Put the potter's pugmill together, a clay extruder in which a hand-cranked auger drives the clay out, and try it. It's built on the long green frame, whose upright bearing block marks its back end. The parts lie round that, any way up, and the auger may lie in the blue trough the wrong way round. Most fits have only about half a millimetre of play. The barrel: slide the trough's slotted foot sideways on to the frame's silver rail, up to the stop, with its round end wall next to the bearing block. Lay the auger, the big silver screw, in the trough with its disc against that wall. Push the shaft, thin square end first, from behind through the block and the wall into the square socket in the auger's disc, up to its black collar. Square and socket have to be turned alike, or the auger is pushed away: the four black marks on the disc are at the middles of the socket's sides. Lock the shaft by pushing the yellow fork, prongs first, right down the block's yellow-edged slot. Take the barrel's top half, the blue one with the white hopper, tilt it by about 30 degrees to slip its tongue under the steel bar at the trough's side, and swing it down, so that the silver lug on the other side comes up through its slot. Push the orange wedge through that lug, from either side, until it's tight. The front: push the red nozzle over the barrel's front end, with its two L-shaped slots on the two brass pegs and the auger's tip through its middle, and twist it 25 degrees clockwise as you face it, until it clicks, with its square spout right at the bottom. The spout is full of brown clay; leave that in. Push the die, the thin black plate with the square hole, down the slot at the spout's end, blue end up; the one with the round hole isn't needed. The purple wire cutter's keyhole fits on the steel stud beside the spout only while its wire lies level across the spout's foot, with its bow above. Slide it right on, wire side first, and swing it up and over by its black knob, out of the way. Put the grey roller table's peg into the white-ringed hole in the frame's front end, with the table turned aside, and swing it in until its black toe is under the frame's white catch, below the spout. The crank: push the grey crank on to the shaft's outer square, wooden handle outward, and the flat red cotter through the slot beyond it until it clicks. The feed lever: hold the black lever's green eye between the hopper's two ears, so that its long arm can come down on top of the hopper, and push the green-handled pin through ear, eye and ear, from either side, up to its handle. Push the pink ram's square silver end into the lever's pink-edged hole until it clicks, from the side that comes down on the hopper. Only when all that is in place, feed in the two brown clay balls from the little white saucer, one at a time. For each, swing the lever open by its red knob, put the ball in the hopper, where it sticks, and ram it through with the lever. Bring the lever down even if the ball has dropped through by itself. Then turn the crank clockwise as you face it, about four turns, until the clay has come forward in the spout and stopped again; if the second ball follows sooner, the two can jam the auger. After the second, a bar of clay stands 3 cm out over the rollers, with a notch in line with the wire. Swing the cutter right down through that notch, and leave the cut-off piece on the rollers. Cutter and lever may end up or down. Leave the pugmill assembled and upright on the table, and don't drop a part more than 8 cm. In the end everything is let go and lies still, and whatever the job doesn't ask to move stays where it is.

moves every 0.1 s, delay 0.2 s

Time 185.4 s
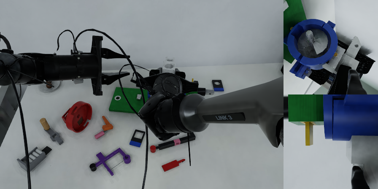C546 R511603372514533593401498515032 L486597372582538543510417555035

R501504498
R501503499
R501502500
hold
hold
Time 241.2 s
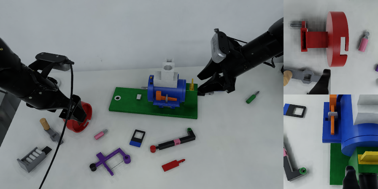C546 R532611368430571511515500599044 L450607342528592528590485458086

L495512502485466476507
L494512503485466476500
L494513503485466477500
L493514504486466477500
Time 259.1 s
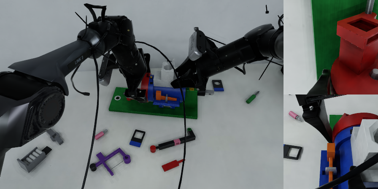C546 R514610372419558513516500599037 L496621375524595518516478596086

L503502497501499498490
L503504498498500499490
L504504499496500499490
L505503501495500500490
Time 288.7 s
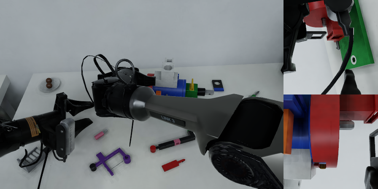C546 R487608377513549586401500514004 L461617352571536561480593468043

hold
hold
hold
R501503501
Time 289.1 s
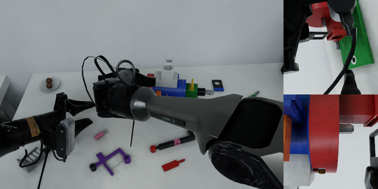C546 R487609377512549586401500514004 L461617352571536561480593468043

R501506502499501499496
R501506502
R501504502
R501501501
R501500501
R501500501
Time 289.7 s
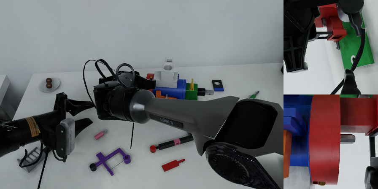C546 R487611378513550586401501514004 L461617352571536561480593468043

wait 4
R500501501
R500503500
R500505500
R500506500
R500504500
R500503500
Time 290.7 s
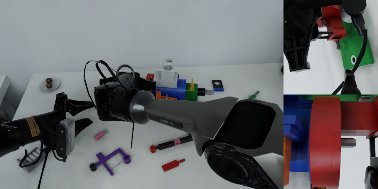C546 R487613378513550586401501515004 L461617352571536561480593468043

hold
hold
R500505500
R500509500
R500508500
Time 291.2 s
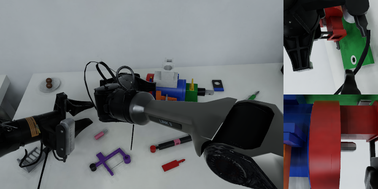C546 R487613378513550586401501515004 L461617352571536561480593468043

R500509500
R500508500
R500508499
R500509499
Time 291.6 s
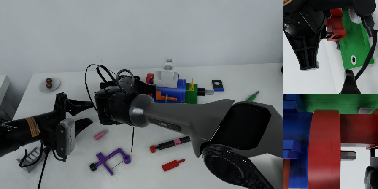C546 R487616378513550586401501515004 L461617352571536561480593468043

R500509499
R500509499
R500506499
R500504499
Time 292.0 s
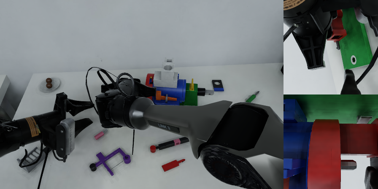C546 R487618378513550586401501515004 L461617352571536561480593468043

R500503499
R500503499
R500502499
hold
R500502499
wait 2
R500501500
R500500500
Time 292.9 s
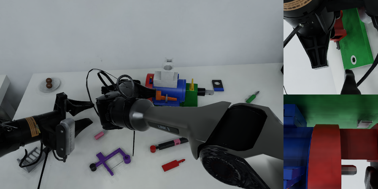C546 R487619378513550586401501515004 L461617352571536561480593468043

R500500500500500500514
R500500500500500500513
R500500500500500501510
hold
R499498500
R499497501
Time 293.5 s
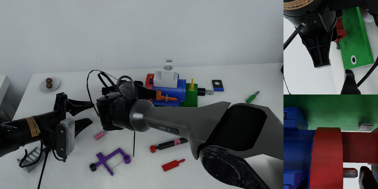C546 R488620378513550586401501515016 L461617352571536561480593468043

R499494496
R498492492
R498492492
R498490492
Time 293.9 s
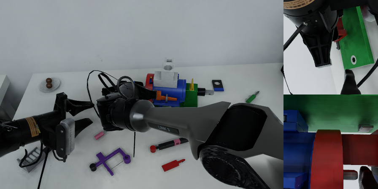C546 R488620377513550585401501515016 L461617352571536561480593468043

R498489491
R498489490
R499488490
R500488491
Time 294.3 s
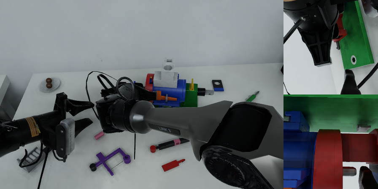C546 R487619375512551585401501514016 L461617352571536561480593468043

R500488491
R501489494
R502491496
R502493498
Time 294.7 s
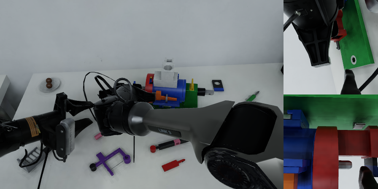C546 R486618372512551585401500514016 L461617352571536561480593468043

R502493498
R502493498
R502494498
R502494499
R501497499
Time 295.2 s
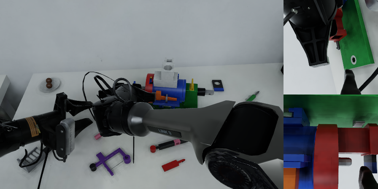C546 R486617372512550585401501514016 L461617352571536561480593468043

hold
hold
hold
hold
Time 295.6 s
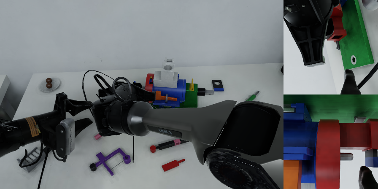C546 R487616372513550586401500515016 L461617352571536561480593468043

hold
R496496491497503504500 L495494495499498498500
R491491481494505508500 L490489489499495497500
R489494467489512520500 L475481482501491498500
R488497458486518531500 L463476478505489500500
R490504455486524537500 L450474480510487506500
R493510455486528539500 L445476482513488511500
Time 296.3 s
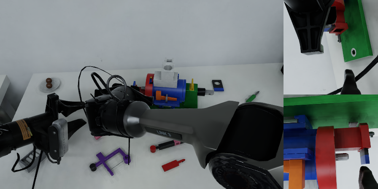C546 R485614365514557581403491523016 L455614349567535566484593467043

R496515457486531537500 L447481481511489514500
R496516458486532536500 L451486480508491514500
R495514460486534535500 L473497487498494502500
R494513461486535534500 L493507496490496491500
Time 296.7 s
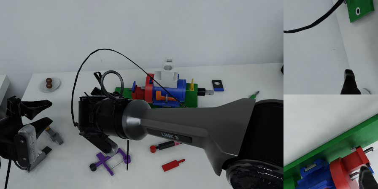C546 R483615351510572568426460554016 L436606344552532580478595476043

R493512462486536533500 L501511502488496487500
R492511463486537533500 L498510506490495488500
R490509465486537532505 L498507504494497494500
R487508466486538531505 L499505503496498497500
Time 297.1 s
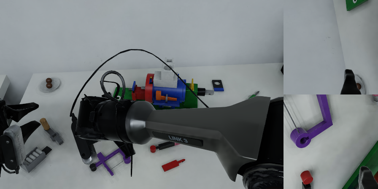C546 R483619338508584554470451582016 L431607343548534581486594469043

R485506469486538531500 L500503502
R485505472485538531500 L500502501
R484504477485537531500 L501502501
R483503481485537532500 L500502501
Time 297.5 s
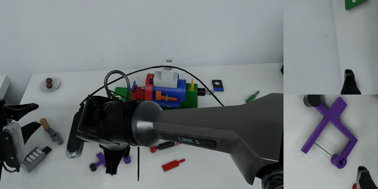C546 R481621328501592540522461589021 L430608343548535580490593466043

R481503485487533530500
R481504488488531528500
R481504490491523522500
R481505491494517516500
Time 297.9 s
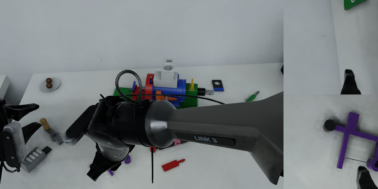C546 R477622320487595528564486576021 L430608343548535580491593465043

R486502495497510510500
R490500498499505507500
R492500499499501504500
R493500500500500503500
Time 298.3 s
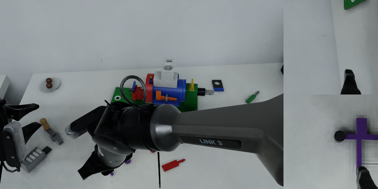C546 R474623318479594526578500562021 L430608344548536580491593464043

R493499500500500503500
R493499500500500503500
R494499501500499503500
R495499500
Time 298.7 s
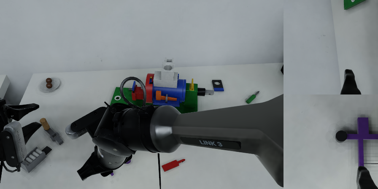C546 R474624318478594526579501561021 L430608344548536580491593464043

R497500501
hold
hold
hold
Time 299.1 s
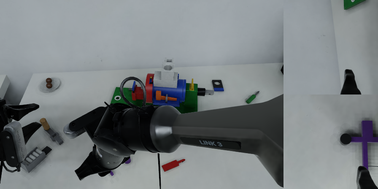C546 R472623318476593526579503562021 L430608344548536580491593464043

R497508502
R495515504
R496515504
R497515504501501500500
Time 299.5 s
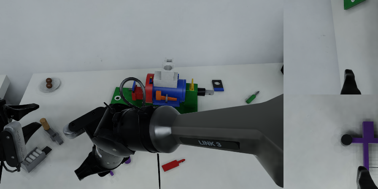C546 R472624318475593526578504562021 L430608344548536580491593464043

R497513505
R497512505
R498511505502501500500
R498509505
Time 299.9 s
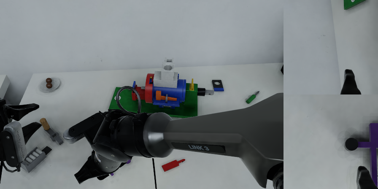C546 R470629318475593526578504562021 L430608344548536580491593464043

R498508505
R498509505
R498509505
R499506504
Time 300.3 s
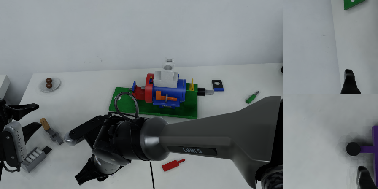C546 R470632319475593527579504562021 L430608344548536580491593464043

R500503504
R501501503
R501500503
R501501503
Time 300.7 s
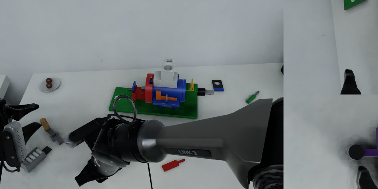C546 R469634319475593527579504562021 L430608344548536580491593464043

R501501503
R501501503
R501500502
hold
hold
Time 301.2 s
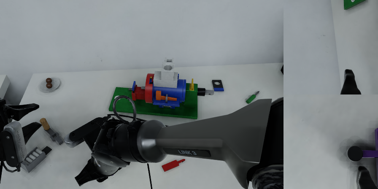C546 R469634320475593527579503562021 L430608344548536580491593464043

R500500501500500500479
R500500500500500500479
R500500500500500500492
hold
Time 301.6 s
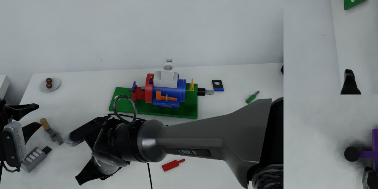C546 R469634320475593528579503562007 L430608344548536580491593464043

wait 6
R503495504500496499496 L504494498498497494500
R506489508501492498496 L507487496496494487500
R508484513497487498496 L516483494489490476500
R509479515493485500496 L524482491484487467500
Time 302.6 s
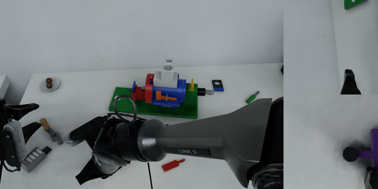C546 R470634321475593528577502563005 L430608344548535581494593463043

R508477514489483504496 L528486491480485462500
R507478511486483507496 L527490491477484461500
R506480507487481511496 L524494492476483461500
R505481504488480514496 L522496493476482461500
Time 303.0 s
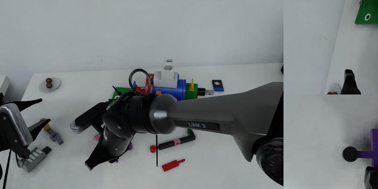C546 R472630327471594516567508574005 L437602342548532582530582450043

R505481504491480517496 L519498494476481462494
R505479504493480520496 L518498494476481462494
R505476507498481523496 L515499494477480462493
R507476507501481524496 L514499493477480462500
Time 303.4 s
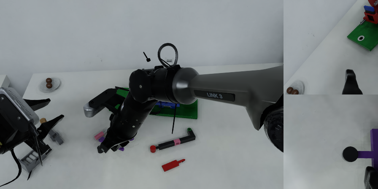C546 R475626331456590498549526583005 L445601341545534582568546443040

R507473510506482525496 L513499493478480462494
R507471512509482525496 L512499493478480461495
R506470513512484523496 L513499492478480461494
R505470513514486522496 L513499492478480461500
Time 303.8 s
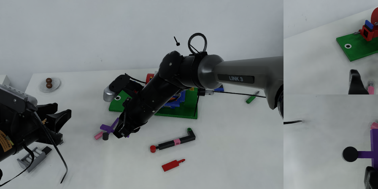C546 R477620337436576491525532591005 L450601340542537583590499456032

R503476508512489517496 L514500491479481461494
R502480504509492513496 L515501491479482461500
R500486498505495508496 L518502491479484460500
R499489495501496505496 L521502492480485460500
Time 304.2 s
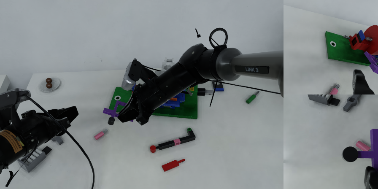C546 R480613344423563493508521597005 L455600338540539583586452482025

R498491493499497503496 L525504494482489463500
R498491493498498503496 L526506496484492466500
R498491494499498503496 L523508498489496474500
R498491494499498503496 L520507499493498481500
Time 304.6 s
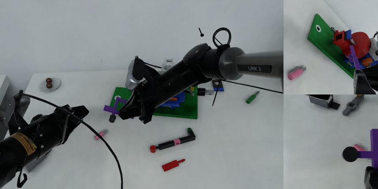C546 R480612344421561493505518598005 L462601336543539581558419508024

R498493495 L512504498497499490500
R499495496 L506502497499500495500
R500498498 L502501497
L501501497
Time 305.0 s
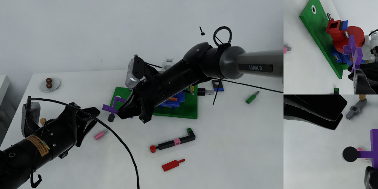C546 R479611343420559491503519598005 L468603337548537580540410517024

L501501497
L501501497
L500501497
L500501498
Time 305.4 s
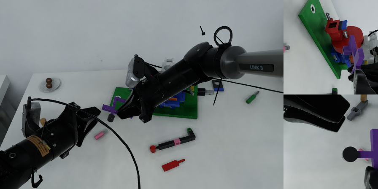C546 R479610343420559491503519598005 L468603337548536580539410517024

hold
hold
hold
L505504506
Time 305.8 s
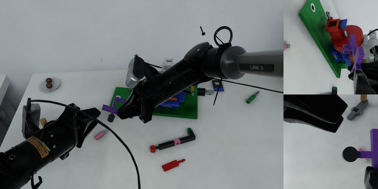C546 R480610343420559491503519598005 L468603336548536580539409517024

L508507511501499501500
L508505512
L507499515
L507497516
L507498515
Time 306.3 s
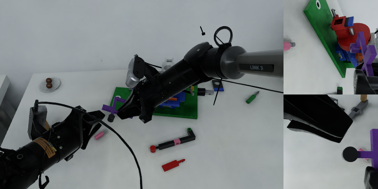C546 R480610343420559491503519598005 L470607337548538579540410518024

L506498514
L505497511
L505496511
L505496511
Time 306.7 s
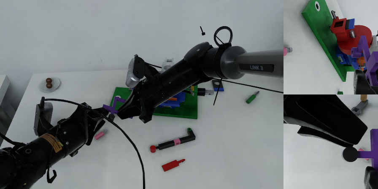C546 R480610343420559491503519598005 L472608340548538579541410518024

L506497512
L505497511
L503496509
L502495507
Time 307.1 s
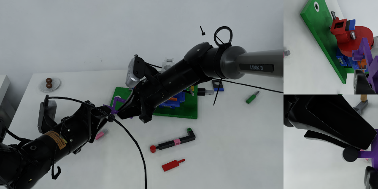C546 R480610343420559491503519598005 L473609342548538579541410518024

L502494505
L502494505
L502494505
L502494505
L501495504
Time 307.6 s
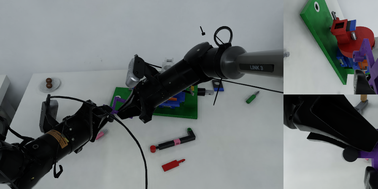C546 R480610343420559491503519598005 L473609343548537580541410518024

L501497502
L500498501
hold
hold
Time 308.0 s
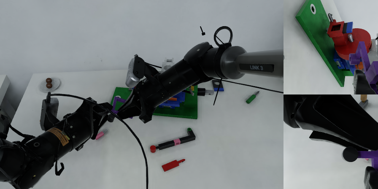C546 R480610343420559491503519598005 L474608344547536580540410517024

L500499500500500500476
L500499500500500500476
L500500500500500500489
L499500500499500500494
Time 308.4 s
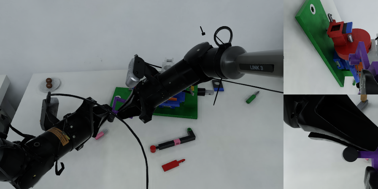C546 R480610343420559491503519598005 L474608344547536580540410517008

L500500500499500500494
L499500500499500500494
hold
hold
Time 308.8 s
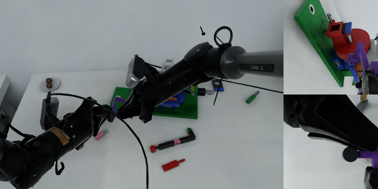C546 R480610343420559491503519598005 L474607344547536580540410517006

hold
hold
R500500500500500500515
R500500500500500500515
